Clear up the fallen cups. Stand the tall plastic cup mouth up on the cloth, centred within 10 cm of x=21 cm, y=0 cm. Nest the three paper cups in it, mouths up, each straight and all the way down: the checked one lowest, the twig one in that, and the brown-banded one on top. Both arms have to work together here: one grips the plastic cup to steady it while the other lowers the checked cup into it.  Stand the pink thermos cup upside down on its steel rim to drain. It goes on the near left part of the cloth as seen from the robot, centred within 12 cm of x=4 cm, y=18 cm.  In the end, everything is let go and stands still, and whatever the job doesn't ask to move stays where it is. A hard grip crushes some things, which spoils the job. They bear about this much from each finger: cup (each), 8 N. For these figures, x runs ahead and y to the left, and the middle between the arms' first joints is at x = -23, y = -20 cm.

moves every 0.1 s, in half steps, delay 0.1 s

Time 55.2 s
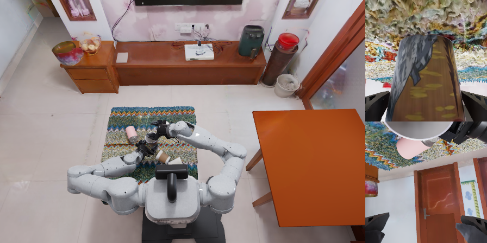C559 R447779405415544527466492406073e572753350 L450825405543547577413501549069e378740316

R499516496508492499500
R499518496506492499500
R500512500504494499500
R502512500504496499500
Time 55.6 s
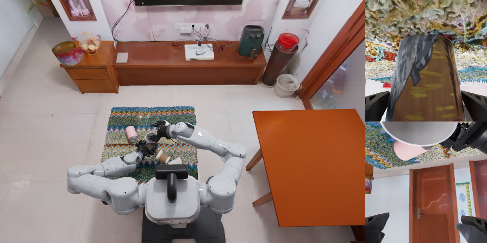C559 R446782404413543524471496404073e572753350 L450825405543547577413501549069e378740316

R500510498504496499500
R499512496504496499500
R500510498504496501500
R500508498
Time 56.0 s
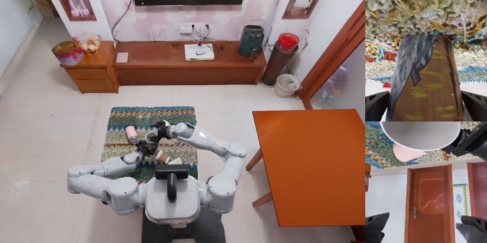C559 R446783404412542523474500403073e572753350 L450825405543547577413501549069e378740316

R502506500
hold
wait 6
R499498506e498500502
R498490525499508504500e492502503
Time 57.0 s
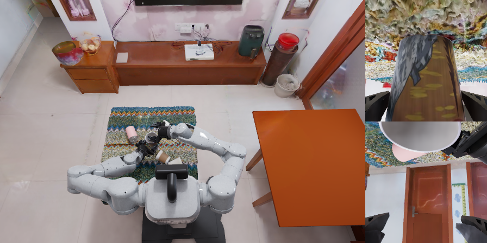C559 R446784404412542523474499403073e572753350 L450825405543547577413501549069e378740316

R495474551496520511500e486506504
R497462573492530515500e480510503
R503460590488538518500e476512503
R513462603485544520500e470514504
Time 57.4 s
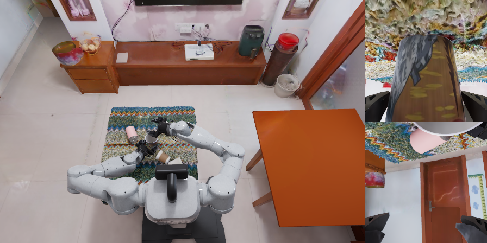C559 R446779418415536539455491411073e568755350 L450825405543547577413501549069e378740316

R525470612479550521500e466516503
R539482614473556522500e464518501
R550498608467558523500e462518502
R561520596460558520500e460520500
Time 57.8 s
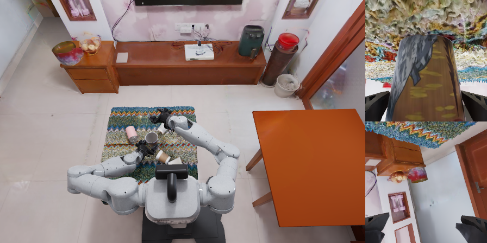C559 R455776442431534564428467439073e562758351 L450825405543547577413501549069e378740316

R566542579456556519500e457520498
R565562555450554517500e457518496
R563580529445550514500e459518496
R551588505443544512500e459516494
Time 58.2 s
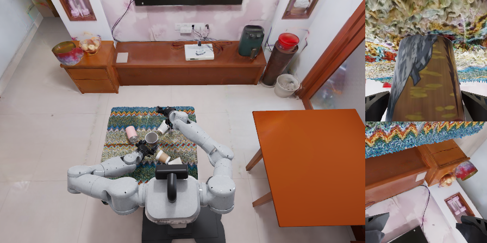C559 R470789454455553572417446488073e554761350 L450825405543547577413501549069e378740316

R540592482443538512500e461516494
R527588464445530510500e465514493
R517582451447524510500e469512492
R508568446453520509500e473510494
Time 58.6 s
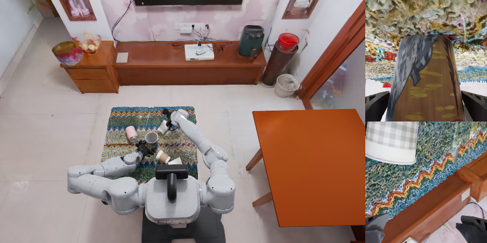C559 R477808448466577554423444531073e547764349 L450825405543547577413501549069e378740316

R501554449462514506500e477508493
R496536460472508504500e483506496
R494520475482504505500e490504497
R497506490494502503500e496502499
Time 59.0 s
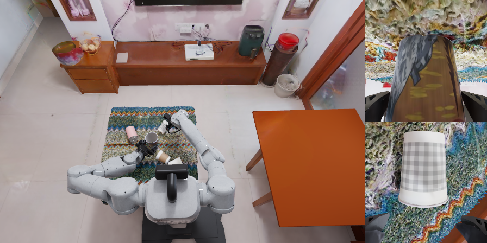C559 R478816439467586539427450547073e543765348 L450825405543547577413501549069e378740316

R497500496
R496498499
R498496500
hold
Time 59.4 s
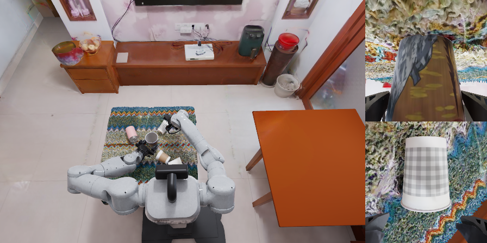C559 R477817439467586539427450548073e542765349 L450825405543547577413501549069e378740316

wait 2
R488522512500496500505
R481542523500494500505
R488534516
R490526514
R486526514
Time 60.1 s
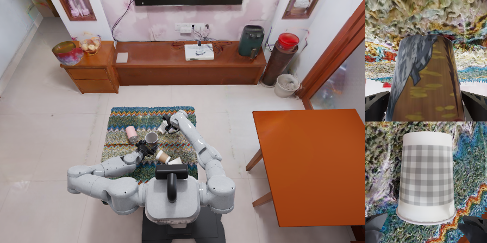C559 R475823443465586538427450546077e538763350 L450825405543547577413501549069e378740316

R488528512
R492520511
R493516509
R493512507
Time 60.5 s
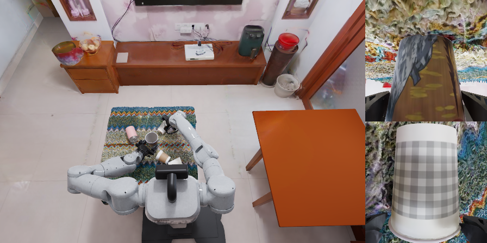C559 R473828445465586538427450546077e534760352 L450825405543547577413501549069e378740316

R495510505
R495508505
R497508505
R495506505
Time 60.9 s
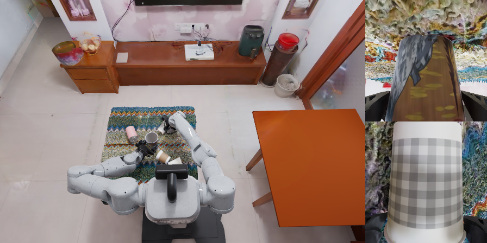C559 R472831445465586538427450546077e531758353 L450825405543547577413501549069e378740316

R495506507
R497504505
R498500502500498500495
R498500502500498500495
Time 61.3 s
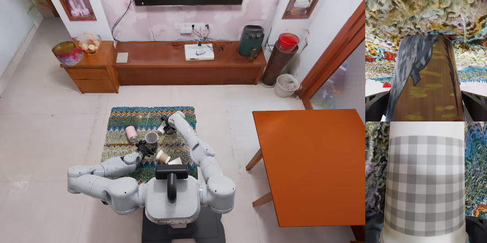C559 R471832446465586538426450546076e529757353 L450825405543547577413501549069e378740316

hold
hold
hold
hold
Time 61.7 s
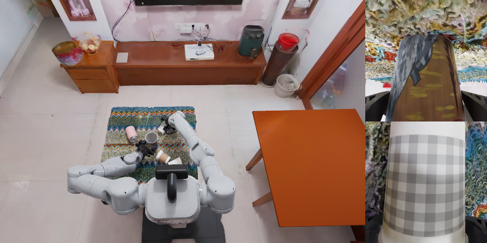C559 R471832446465586538426450546074e530757353 L450825405543547577413501549069e378740316

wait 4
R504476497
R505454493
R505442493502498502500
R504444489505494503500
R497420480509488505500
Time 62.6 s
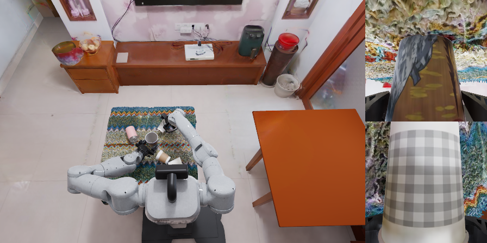C559 R471821445465585538425450543074e536760352 L450825405543547577413501549069e378740316

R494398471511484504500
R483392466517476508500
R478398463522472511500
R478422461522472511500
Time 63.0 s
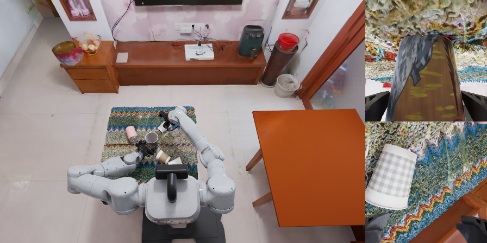C559 R468799438454579541422442523073e545763350 L450825405543547577413501549069e378740316

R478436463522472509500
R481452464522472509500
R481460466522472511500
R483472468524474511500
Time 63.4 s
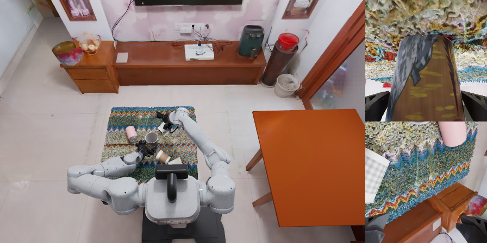C559 R463787431439567542425434496073e553766347 L450825405543547577413501549069e378740316

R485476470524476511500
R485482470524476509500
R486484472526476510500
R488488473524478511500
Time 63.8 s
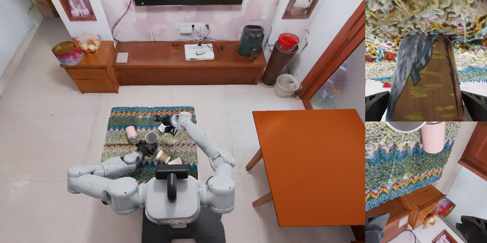C559 R458781426426553542434432470073e559767344 L450825405543547577413501549069e378740316

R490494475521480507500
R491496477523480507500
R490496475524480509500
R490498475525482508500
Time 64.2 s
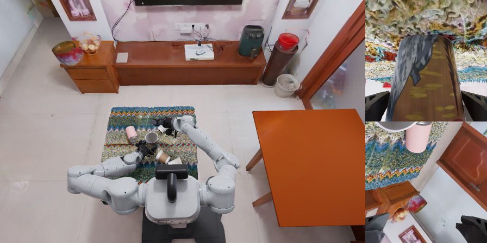C559 R455778421417541538445435448073e565767342 L450825405543547577413501549069e378740316

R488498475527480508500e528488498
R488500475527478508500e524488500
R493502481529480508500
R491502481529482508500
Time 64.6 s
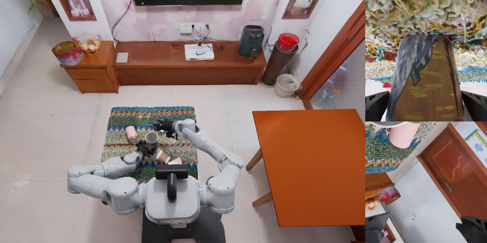C559 R452776416409526532459445427073e569766341 L450825405543547577413501549069e378740316

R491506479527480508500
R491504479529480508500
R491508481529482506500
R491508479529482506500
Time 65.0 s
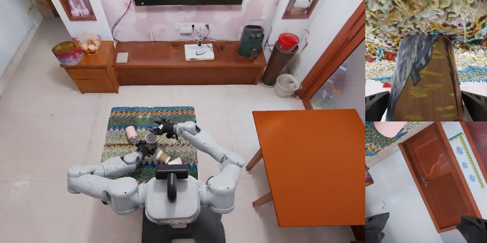C559 R449776411403514522474462411073e569765342 L450825405543547577413501549069e378740316

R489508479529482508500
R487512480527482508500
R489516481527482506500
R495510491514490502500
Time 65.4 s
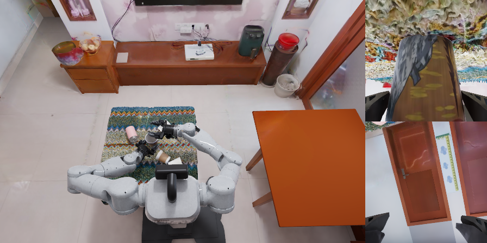C559 R447778406401504510489481402073e567765343 L450825405543547577413501549069e378740316

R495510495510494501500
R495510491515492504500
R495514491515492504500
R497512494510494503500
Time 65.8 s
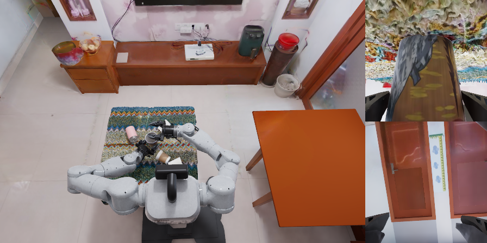C559 R446780404400502505495491401073e564765344 L450825405543547577413501549069e378740316

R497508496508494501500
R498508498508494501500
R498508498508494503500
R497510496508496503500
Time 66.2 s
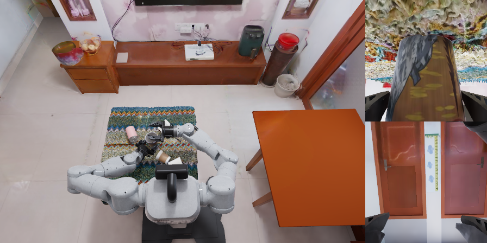C559 R446782403400500500500497400073e562765345 L450825405543547577413501549069e378740316

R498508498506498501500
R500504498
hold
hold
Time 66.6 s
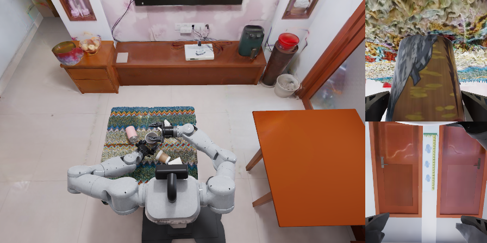C559 R445783403400500499501500400073e561765346 L450825405543547577413501549069e378740316

hold
R507508509494502499505
R514514516486504498505
R519516521481508497500
R521514521481508497500
R526518523475510496500
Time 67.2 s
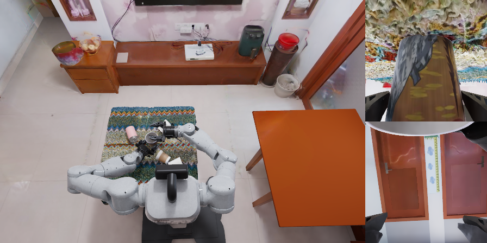C559 R448786406400503503497488401077e562765345 L450825405543547577413501549069e378740316

R528520526469512494500
R528520526467514493500
R528516524467516493500
R525514521469514492500
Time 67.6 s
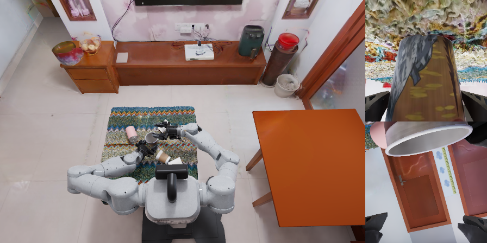C559 R453790411401510511486465407077e565765344 L450825405543547577413501549069e378740316

R523514517469512492500
R519510517471514492500
R519510517473514492500
R518510515471514492500
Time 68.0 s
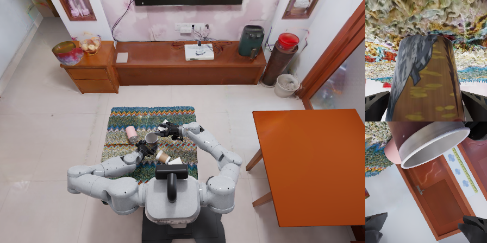C559 R457793415403520517475447419077e568765342 L450825405543547577413501549069e378740316

R521512517468516491500
R520512515470518488500
R518510515470518488500
R516510514470518488500
